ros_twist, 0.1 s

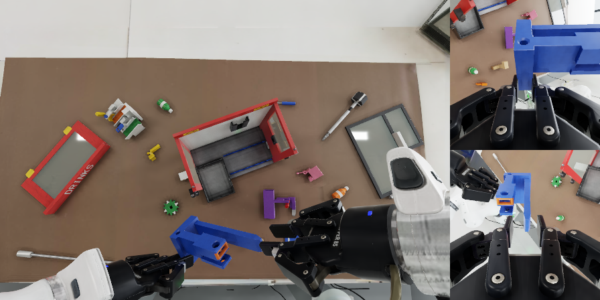R 373 -59 516, -14 63 -76, 57 -57 -58, 32. L 311 89 394, 9 -67 -74, -9 -75 66, 20. Camera 451 20 890, 14 -2 -99, 0 -100 2

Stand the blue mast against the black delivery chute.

right_twist: {linear: {x: 0.000, y: 0.000, z: 0.000}, angular: {x: 0.00, y: 0.00, z: 0.00}}
right_gripper: {position: 0.032}
left_twist: {linear: {x: 0.000, y: 0.000, z: 0.000}, angular: {x: 0.00, y: 0.00, z: 0.00}}
left_gripper: {position: 0.000}
